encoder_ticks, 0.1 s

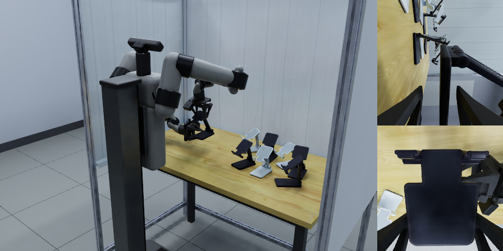R joints -68 40 -69 -117 -35 -21 -77, 383 7 213, 20 1 -98, -1 100 1, 67. L joints -39 34 -64 -61 99 44 -63, 416 35 88, 10 -100 1, -1 1 100, 38. Camera -1053 -1133 821, 71 61 -34, 65 -76 0
1278,2504,1258,720,1651,1808,1170,67,1610,2439,1318,1355,3171,2551,1336,38

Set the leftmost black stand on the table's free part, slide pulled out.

1279,2513,1248,700,1646,1829,1171,52,1606,2455,1321,1364,3154,2561,1308,38
